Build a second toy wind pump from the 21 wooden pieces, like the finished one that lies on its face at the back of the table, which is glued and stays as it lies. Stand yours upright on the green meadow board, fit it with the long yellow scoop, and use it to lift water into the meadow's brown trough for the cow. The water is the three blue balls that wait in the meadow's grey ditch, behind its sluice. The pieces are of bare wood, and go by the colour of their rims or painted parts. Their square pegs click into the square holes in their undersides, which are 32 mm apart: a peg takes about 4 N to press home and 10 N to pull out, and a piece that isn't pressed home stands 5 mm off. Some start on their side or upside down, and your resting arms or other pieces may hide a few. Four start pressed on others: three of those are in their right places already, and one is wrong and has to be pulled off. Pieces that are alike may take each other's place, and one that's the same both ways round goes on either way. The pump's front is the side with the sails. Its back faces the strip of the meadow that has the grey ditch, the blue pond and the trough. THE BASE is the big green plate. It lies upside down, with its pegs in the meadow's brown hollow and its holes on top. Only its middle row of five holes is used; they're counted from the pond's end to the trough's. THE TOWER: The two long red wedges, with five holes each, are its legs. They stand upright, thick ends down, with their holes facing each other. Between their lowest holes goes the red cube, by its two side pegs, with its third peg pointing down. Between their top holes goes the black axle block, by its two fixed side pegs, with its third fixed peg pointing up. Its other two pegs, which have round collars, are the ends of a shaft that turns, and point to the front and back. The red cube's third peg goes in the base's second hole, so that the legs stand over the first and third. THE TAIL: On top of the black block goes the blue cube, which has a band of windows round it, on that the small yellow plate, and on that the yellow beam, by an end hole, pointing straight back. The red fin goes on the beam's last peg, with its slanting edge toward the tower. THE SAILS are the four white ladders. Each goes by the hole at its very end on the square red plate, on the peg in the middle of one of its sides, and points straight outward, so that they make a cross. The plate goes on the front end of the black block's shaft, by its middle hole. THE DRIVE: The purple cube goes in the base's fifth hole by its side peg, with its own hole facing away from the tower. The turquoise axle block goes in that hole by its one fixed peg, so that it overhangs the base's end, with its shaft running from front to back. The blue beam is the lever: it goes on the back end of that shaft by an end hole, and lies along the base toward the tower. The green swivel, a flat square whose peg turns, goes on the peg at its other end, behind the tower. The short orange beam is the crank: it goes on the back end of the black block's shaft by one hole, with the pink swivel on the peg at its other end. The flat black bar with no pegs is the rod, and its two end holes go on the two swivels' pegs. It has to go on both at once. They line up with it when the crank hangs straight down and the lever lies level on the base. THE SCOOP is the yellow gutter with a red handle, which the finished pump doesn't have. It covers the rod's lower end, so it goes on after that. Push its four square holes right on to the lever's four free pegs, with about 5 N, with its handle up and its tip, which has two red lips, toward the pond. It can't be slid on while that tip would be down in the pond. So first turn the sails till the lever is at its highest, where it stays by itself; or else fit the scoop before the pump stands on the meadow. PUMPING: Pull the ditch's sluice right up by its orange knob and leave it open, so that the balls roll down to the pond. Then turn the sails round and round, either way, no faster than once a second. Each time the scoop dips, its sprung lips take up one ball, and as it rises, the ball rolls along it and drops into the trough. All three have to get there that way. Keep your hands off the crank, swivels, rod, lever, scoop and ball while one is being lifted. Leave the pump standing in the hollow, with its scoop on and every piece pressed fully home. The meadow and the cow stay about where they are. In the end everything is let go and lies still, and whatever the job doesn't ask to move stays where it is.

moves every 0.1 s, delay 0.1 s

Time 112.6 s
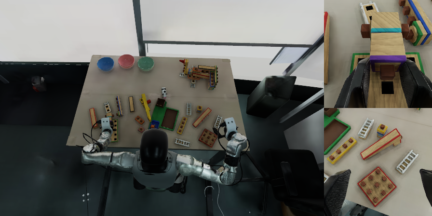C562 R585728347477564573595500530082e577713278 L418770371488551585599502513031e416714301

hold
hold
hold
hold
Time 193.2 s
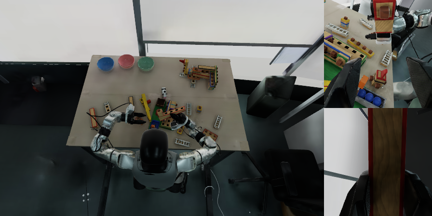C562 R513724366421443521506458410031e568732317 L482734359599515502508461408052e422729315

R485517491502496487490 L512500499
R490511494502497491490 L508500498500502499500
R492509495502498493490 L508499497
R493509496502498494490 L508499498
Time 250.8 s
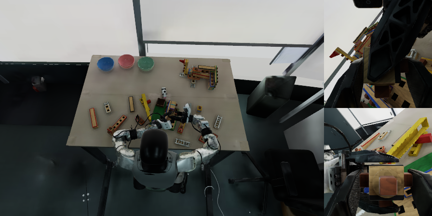C562 R517747372404511527528555578053e569729317 L525747372580502560543567440043e444741331

hold
hold
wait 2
R499500500500500500523
R499500500500500500523
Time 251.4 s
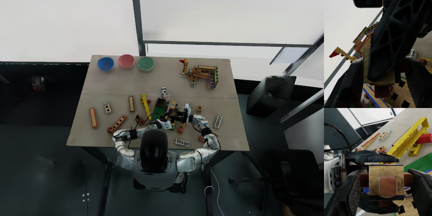C562 R517747372404511526528555579056e569729317 L525747372580502560544567440043e444741331

R500500500500500500519
hold
hold
hold
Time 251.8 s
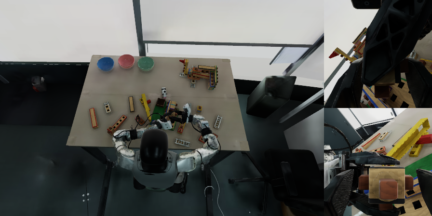C562 R516747372404511526528555579074e570728316 L525747372580502560544567440043e444741330

hold
R512499498 L489500503497493497490
R524498495 L480500505494486495490
R535499491503505495500 L475498506493482493490
R539500489506509492500 L475496506494482493490
R526499490506507494500 L482496504496487495490
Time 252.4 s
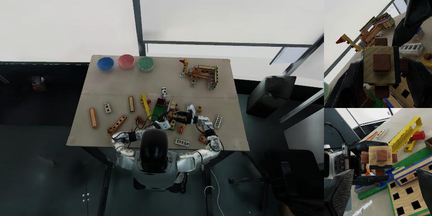C562 R528748369407516532536552578074e573726312 L518748374568502573558559444043e443744328

R519497492508509493500 L481497504496487495490
R522500492509512490500 L477497505495484494490
R526501489511515488500 L473498505493481493490
R523499491512515489500 L473497505493481493490
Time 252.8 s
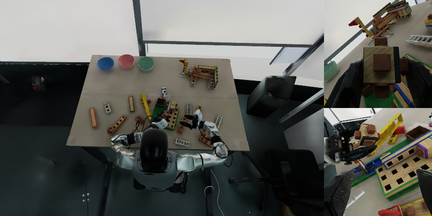C562 R537749365415525546552540575074e577719301 L510748375553504585572551453043e442746325

R522498492513515488500 L473497505493481493490
R522497493514515488500 L472498505493481493490
R522497493514515488500 L472499505493481493490
R522497493514515488500 L472500504493480493490e512514490
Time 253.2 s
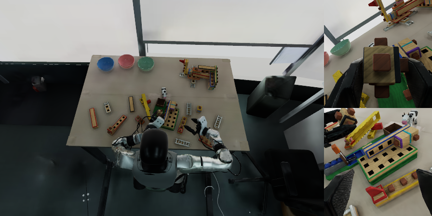C562 R546751360430531565571521567074e578710293 L501747378532508594585541467043e444750322

R522498493513515488500 L472501504492480493490e514514490
R523499492513515488500 L471502504492480493490
R515500494509509492500 L469502504493481494490
R507501496504504496500 L471504503493481494490
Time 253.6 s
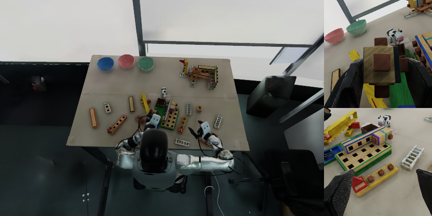C562 R553750358447530579583502555074e577703292 L491748380509516598594530486043e449754319

R502502497 L472505503493481494490
R502505496 L472507503492481493490
R502506496 L471509503491481494490
R503507496497500499500 L471509502491481494490
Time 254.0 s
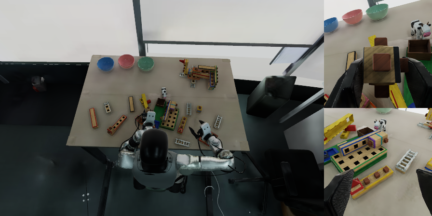C562 R553749358448528580584500555074e577703292 L480748381487524596597522508043e455756317

R502506496 L472510502491482494490e524505497
R501504497 L472510502492481493490e526504497
R501502499 L470511502492480494490
L469511502491480496490
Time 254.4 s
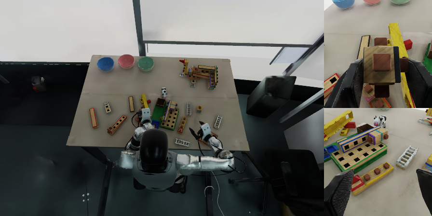C562 R554750357448530580584501554074e577703292 L470751383468536588595514529043e462757317

L473511502492482495490
L474512501492482494490e521495506
L475512501492482494490e522494506
L474511501492482494490
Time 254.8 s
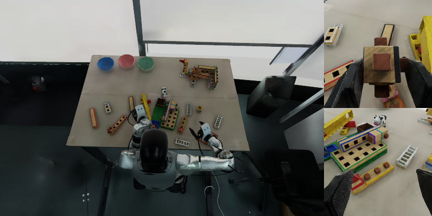C562 R554751357448530580584501554074e577703292 L461755384453548574586509549043e467756319

L472512501491482495490
L475513501491482494490
L477513501492482494490
L477513501492483494490
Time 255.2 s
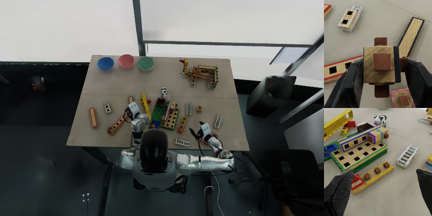C562 R554750357448530580584501554074e577703292 L449759384441559555572509568043e471752323

L478513502493484495490
L481511502493485496490e507486514
L486509502495489497490e509487511
L491509501497493499490
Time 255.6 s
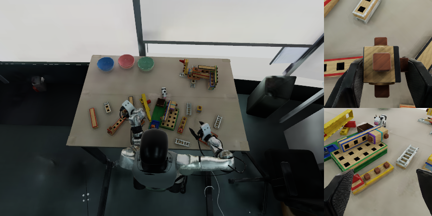C562 R554750357448530580584501554074e577703292 L442764384437568537558510581043e472749328

L492509501498496501490
L497505503499499501490
L498503504500499501490
L500502505e506496502
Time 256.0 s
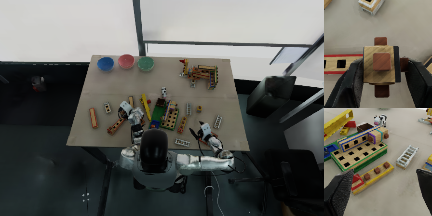C562 R554750357448530580584501554074e577703292 L439769383436571530553512584043e473747329

L500501505501500502490e507496502
L498500504500499503490
L498499505
L501496506501502502490
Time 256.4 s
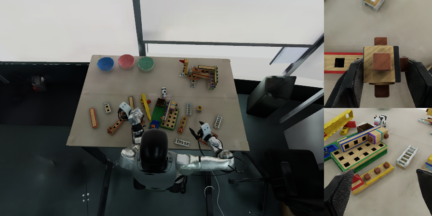C562 R554750357448530580584501554074e577703292 L438772383436572527550513586043e474747329

L502493506502502502490
L503492506502503503490
L503491507502503503490
L503491507502503503490
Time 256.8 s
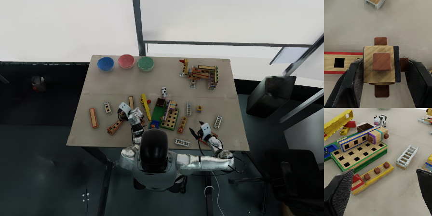C562 R554750357448530580584501554074e577703292 L437772383436572526550513586043e474747329

L504491507502503503490
L503493506502503503490
L502495504
L501498502
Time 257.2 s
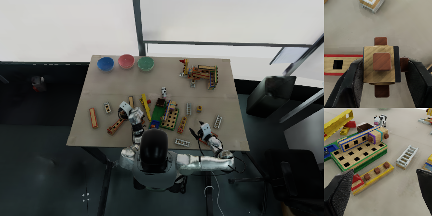C562 R554750357448530580584501554074e577703292 L438770384435570529552513585043e474747329

hold
hold
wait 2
L498503499
L496505500501501500490
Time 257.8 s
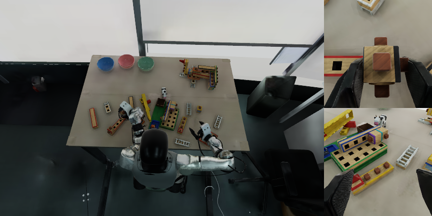C562 R554750357448530580584501554074e577703292 L438770384435570530552513585043e474747329

L495505500
L497504500
L498504500
L499505500
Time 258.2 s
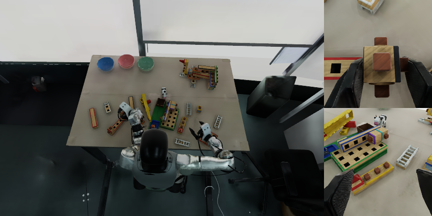C562 R554750357448530580584501554074e577703292 L437772384435569531553512584043e473748328

L499504500
L500503500
hold
L500502499
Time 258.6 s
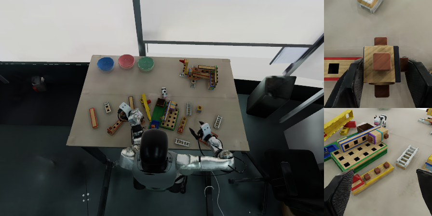C562 R554750357448530580584501554074e577703292 L437773384435569531552512584043e473748328

L500503499
L500503499
L500502500
L500503500499501500490
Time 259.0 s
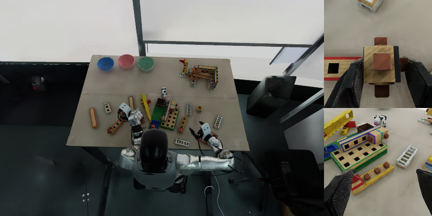C562 R554750357448530580584501554074e577703292 L437774384435569531552512584043e472749327

L500504500
L500504499
L500503499
L500504499
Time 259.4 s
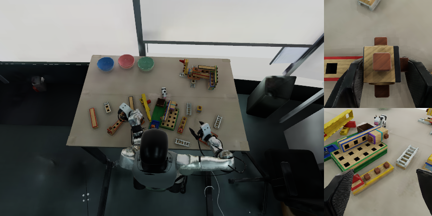C562 R554750357448530580584501554074e577703292 L437775384435569531553512584043e472749327

L500505499
L500507498499500499490
L501508498
L501510497498501499490
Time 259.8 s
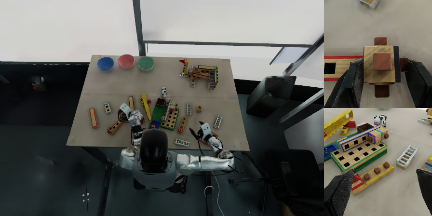C562 R554750357448530580584501554074e577703292 L437776384435569531553512584043e472749327

L501512496497501499490
L502512496497501499490
L502513495496501498490
L503514494496501498490
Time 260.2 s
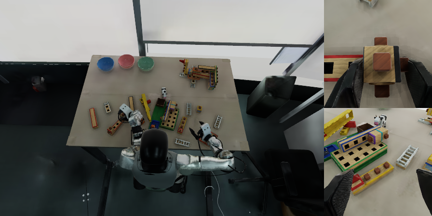C562 R554750357448530580584501554074e577703292 L437777384435569531553512584043e472750327

L503517493495501497490
L503519492494501497490
L500500500500500500490
L500500500
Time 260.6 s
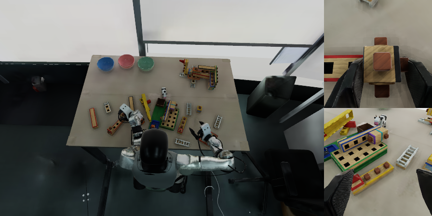C562 R554750357448530580584501554074e577703292 L437777384434569531553513584043e472750327

L501503499
L501503499
L501503499499500499523
L501503499499500499523
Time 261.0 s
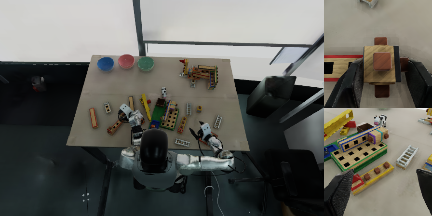C562 R554750357448530580584501554074e577703292 L437777384434569531553513584045e472750327

L501503498499500499519
L501502499
L501502499
hold
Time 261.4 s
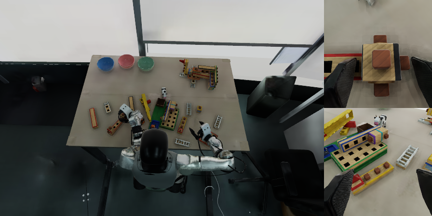C562 R554750357448530580584501554074e577703292 L437778384435569531553513584064e472750326

hold
L504489499
L508477497
L496464501498505504500
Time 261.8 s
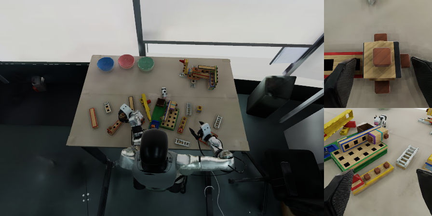C562 R554750357448530580584501554074e577703292 L438775383435569530553514583064e471749328

L481457504495510508500
L469459507493515511500
L467464509492518512500
L465469510491519512500
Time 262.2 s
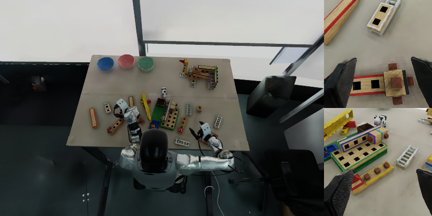C562 R554750357448530580584501554074e577703292 L428760385431563535561525575064e465744332

L466470511491519511500
L468476509492518509500
L471481507493517508500
L477486505495515505500
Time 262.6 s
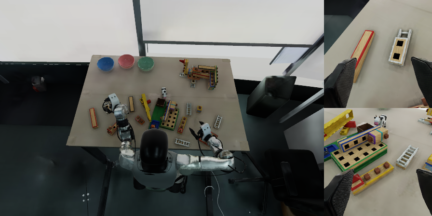C562 R554750357448530580584501554074e577703292 L414749389430556545570540559064e450739334

L475492499497515502489
L471496494500515500489
L472496493502514499493
L479501490508513494500
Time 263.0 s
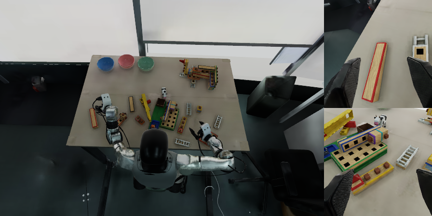C562 R554750357448530580584501554074e577703292 L402747387436555554577545545054e435737327

L481508483512512489500
L486504486512508489500
L488499487515506488500
L487505482517505486500e487506457
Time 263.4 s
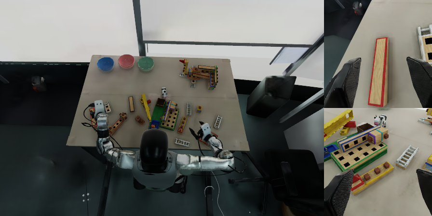C562 R554750357448530580584501554074e577703292 L398753382451558565587532538053e426739314

L486502483513502490500e489504464
L487496488516502490500
L487499487515503490500
L484505482513501491500
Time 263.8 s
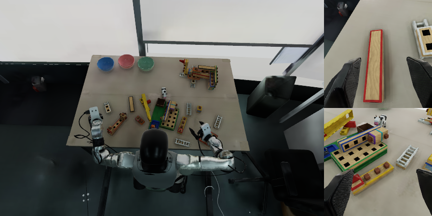C562 R554750357448530580584501554074e577703292 L395761374463558573592515536053e423741303

L486502492512500494500
L486502497509499496500
L486504498506499498500
L486504496504498499500
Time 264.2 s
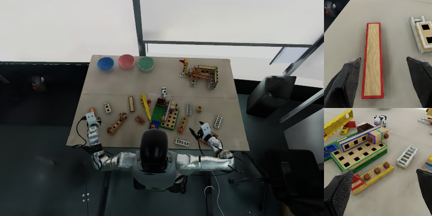C562 R554750357448530580584501554074e577703292 L393764373470553579594503534053e424743297

L488504496503498500500
L488503496502498500500
L488503495
L488503495502498500500
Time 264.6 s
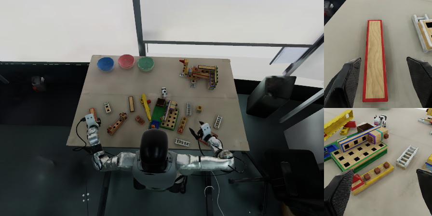C562 R554750357448530580584501554074e577703292 L392768373471553580594500534053e424744297

L489501496503498500500
L489500496502498501500
L490497496
L491495496
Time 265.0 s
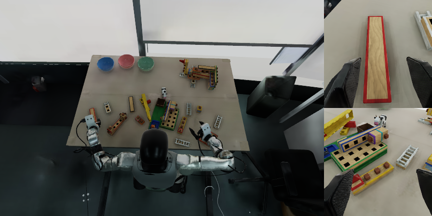C562 R554750357448530580584501554074e577703292 L391770373472552580594499533053e425745297

L491493496502498501500
L491494496502498501500
L491494496501498501500
L492494496501497501500
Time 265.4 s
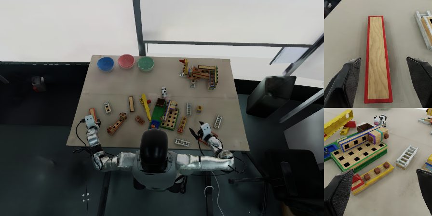C562 R554750357448530580584501554074e577703292 L391770373472552581594499534053e425745297

L495496497
L497497499
L500498501
hold
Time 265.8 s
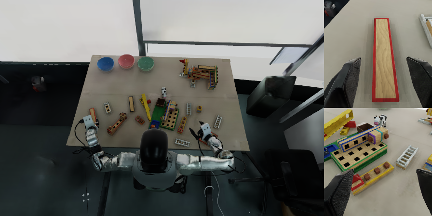C562 R554750357448530580584501554074e577703292 L389769372470551580593499536053e425745298

hold
L497508509501500501500
L494517517502500502500
L494518512
L496521506
L497518507
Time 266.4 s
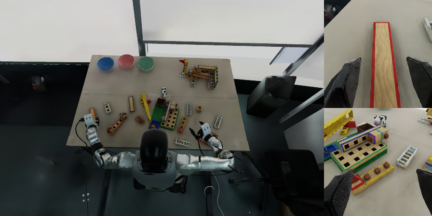C562 R554750357448530580584501554074e577703292 L387772377469549582593499536053e426745302

L498517508
L499515505
L500511502
L502507501
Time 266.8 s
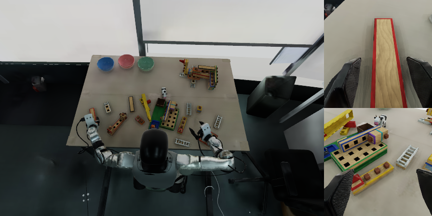C562 R554750357448530580584501554074e577703292 L386776379468549581593500536053e427745305

L502505500499501501460
L503503501499501501460
L503503501499501500461
L503504500499501500469
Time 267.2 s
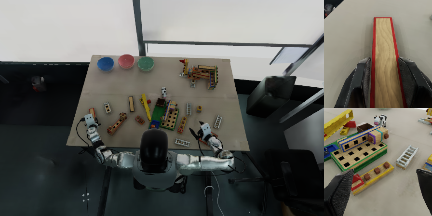C562 R554750357448530580584501554074e577703292 L386776379468548582593500536031e427745305

L503504500499501500469
L502503500499501500469
L502498500
L502492500
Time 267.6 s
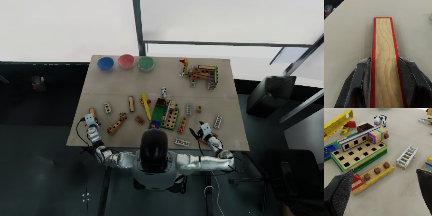C562 R554750357448530580584501554074e577703292 L386776379468548582593501536031e426745305

L502483500
L500475500
L498478501
L498484502
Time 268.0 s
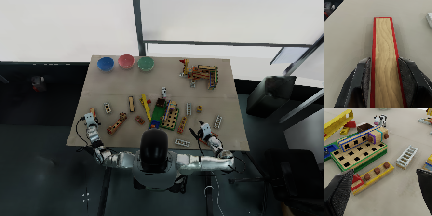C562 R554750357448530580584501554074e577703292 L387772379469551580594502535031e426744304

L498492501
L497492501
L497492502
L497492502
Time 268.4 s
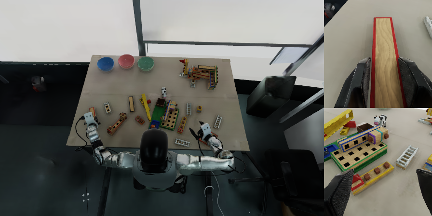C562 R554750357448530580584501554074e577703292 L387772379469551580594501535031e425744304

L498494502
L499495501
L500496501
L500498501
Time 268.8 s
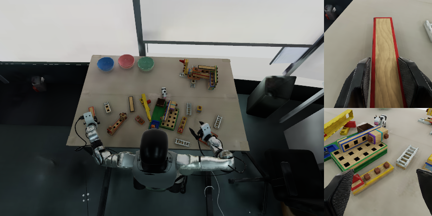C562 R554750357448530580584501554074e577703292 L387770379469549581594501535031e425743304

hold
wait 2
R485501501500498499500 L507495498499504500490
R470501503499496499500 L515489498499509500490
R464501503499495499500 L519486499499511499490
